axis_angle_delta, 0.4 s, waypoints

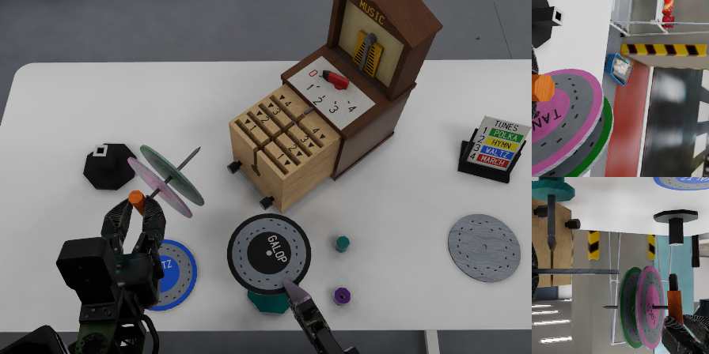R 306 -36 137, 86 51 0, 0 0 100, 4. L 412 187 208, 93 6 -37, 9 -99 6, 20. Camera 139 -4 858, 44 1 -90, 0 -100 -1

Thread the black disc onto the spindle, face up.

right position: -1.4 -0.2 -0.5; rotation: 0.81 0.27 0.52 0.2; gripper: 0.0
left position: 0.0 0.0 0.0; rotation: -0.10 -0.18 0.98 0.1; gripper: 0.0
